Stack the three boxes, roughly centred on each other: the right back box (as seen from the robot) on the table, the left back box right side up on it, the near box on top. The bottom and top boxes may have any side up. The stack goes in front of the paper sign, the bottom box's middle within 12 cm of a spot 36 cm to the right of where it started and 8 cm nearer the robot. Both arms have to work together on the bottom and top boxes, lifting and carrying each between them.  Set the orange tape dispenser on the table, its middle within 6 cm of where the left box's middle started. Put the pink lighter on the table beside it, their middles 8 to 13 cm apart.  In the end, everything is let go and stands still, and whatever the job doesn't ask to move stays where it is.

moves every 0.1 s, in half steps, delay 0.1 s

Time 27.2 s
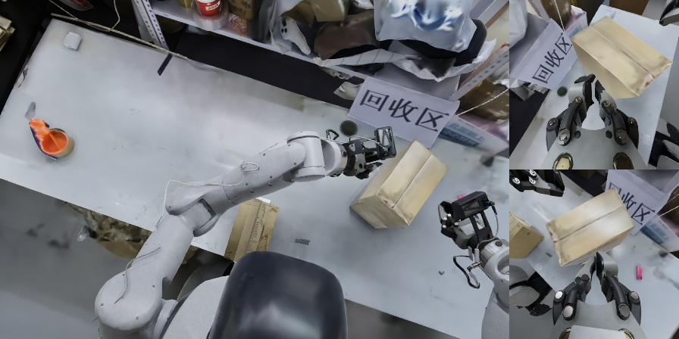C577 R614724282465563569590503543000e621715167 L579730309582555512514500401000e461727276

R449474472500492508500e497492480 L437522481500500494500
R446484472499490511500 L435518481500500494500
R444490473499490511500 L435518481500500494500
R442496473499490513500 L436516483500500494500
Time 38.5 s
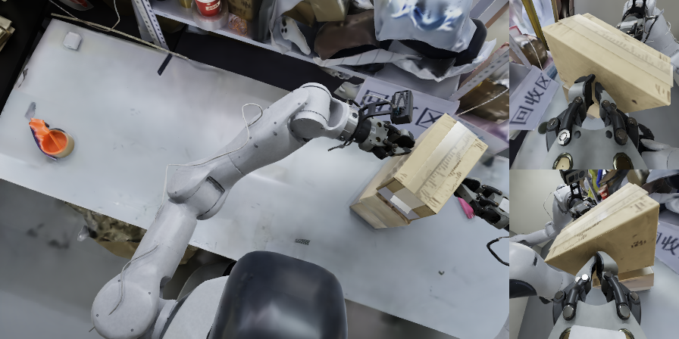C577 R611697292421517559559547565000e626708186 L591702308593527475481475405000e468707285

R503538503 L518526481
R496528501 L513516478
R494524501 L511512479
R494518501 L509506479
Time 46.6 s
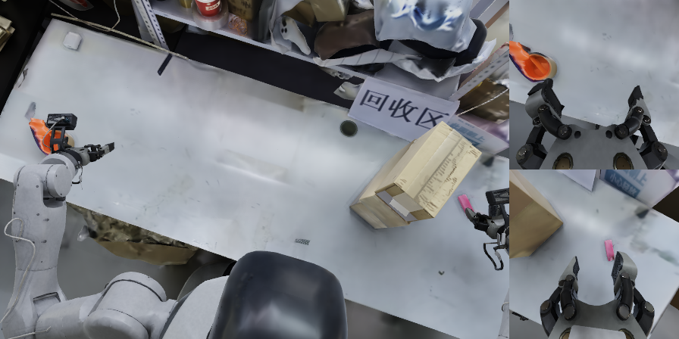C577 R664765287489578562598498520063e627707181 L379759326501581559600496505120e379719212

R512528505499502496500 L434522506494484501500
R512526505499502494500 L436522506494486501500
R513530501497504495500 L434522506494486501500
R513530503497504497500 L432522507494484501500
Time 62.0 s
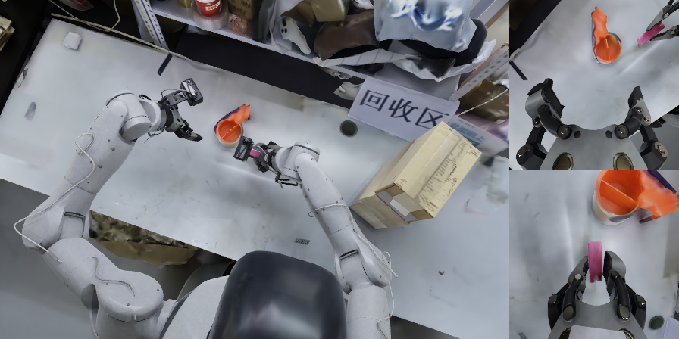C577 R502787330452583529533486593027e569734241 L452759346544586528553501415120e387711261

R488508509
R475516517
R471528516
R476536512
R486536503
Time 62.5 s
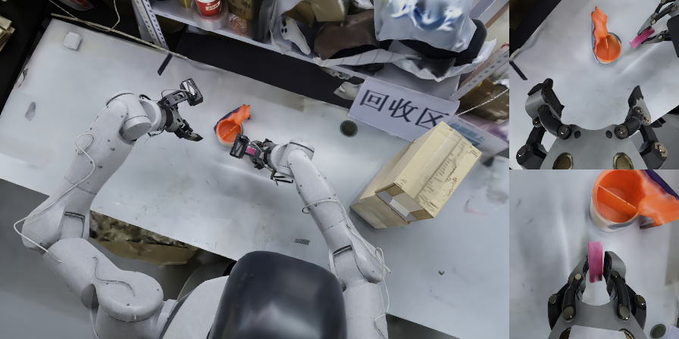C577 R498791334452582530534486593027e565733242 L452759346544586528553501415120e387711261

R492526500
R496520499
R498518499
R498516499
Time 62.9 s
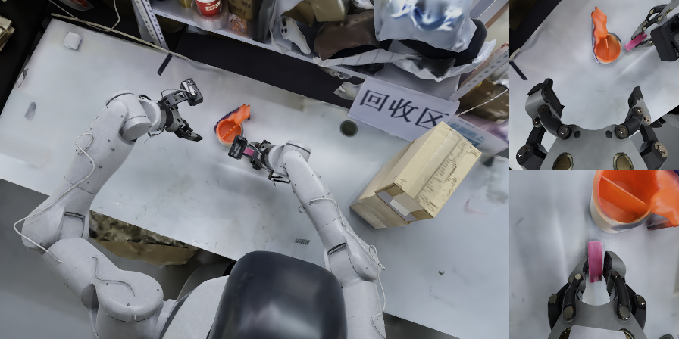C577 R497797334452583530534486593027e562733243 L452759346544586528553501415120e387711261

R497514497
R497508497498498500534
R497504497499498502534e503494505
R498500499500500502526
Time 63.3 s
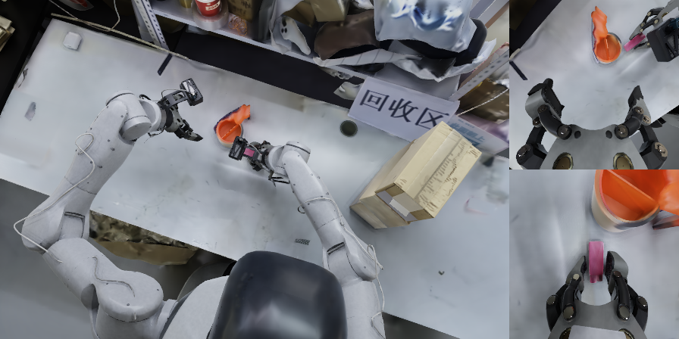C577 R497799334451582529533487593044e562732243 L452759346544586528553501415120e387711261

R502500501501500498507
hold
hold
hold
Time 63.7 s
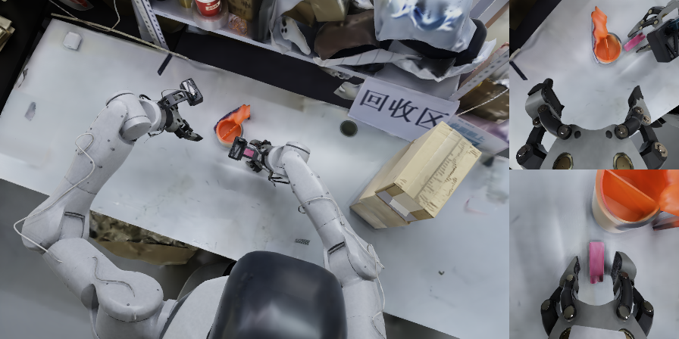C577 R497799334452582529533486593060e562732244 L452759346544586528553501415120e387711261

hold
R500498500
R504480499
R505464497
R514436497
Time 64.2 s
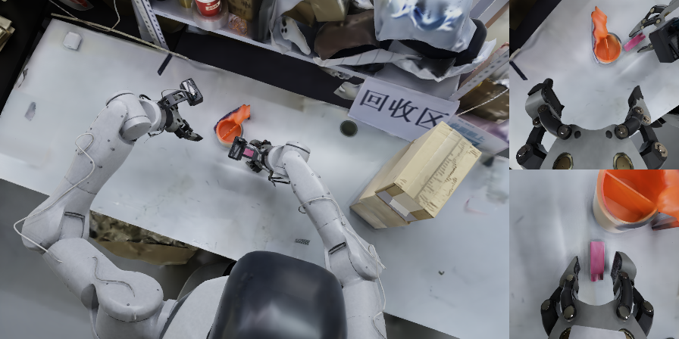C577 R497796333452583529533487594060e564732243 L452759346544586528553501415120e387711261

R519418493
R527402491
R531398486
R523438494
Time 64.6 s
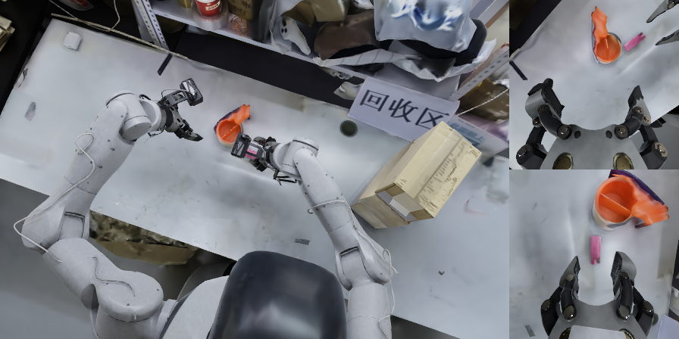C577 R501780330452583528533487594060e570732243 L452759346544585528553501415120e387711261

R511480501
hold
hold
hold
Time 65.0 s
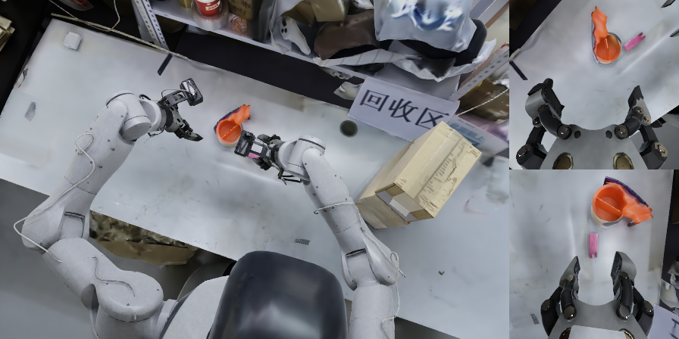C577 R503774330452582529533486593060e573731242 L452759346544585528553501415120e387711261

hold
hold
hold
hold
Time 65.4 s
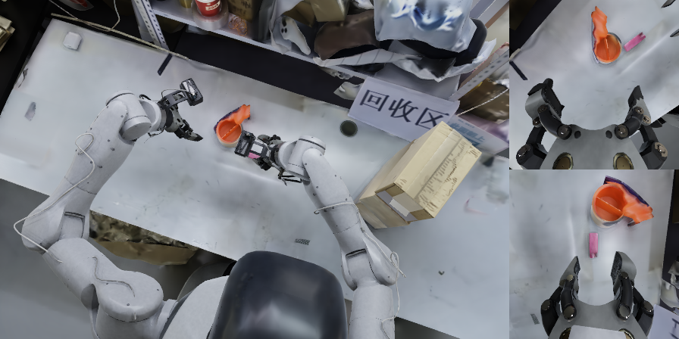C577 R503774330452582529533486593060e573731242 L452759346544585528553501415120e387711261

hold
hold
hold
hold
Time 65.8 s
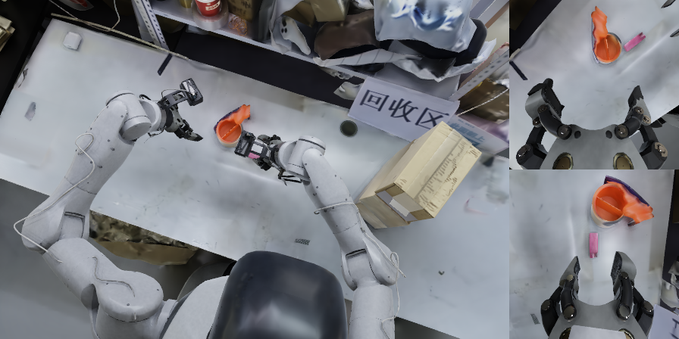C577 R503774330452582529533486593060e573731242 L452759346544585528553501415120e387711261

hold
hold
hold
hold
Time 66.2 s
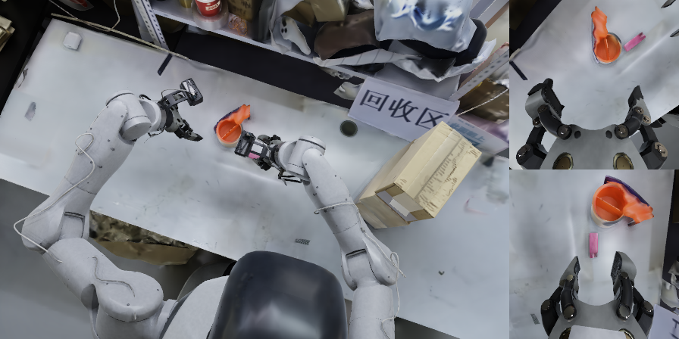C577 R503774330452582529533486593060e573731242 L452759346544585528553501415120e387711261

done
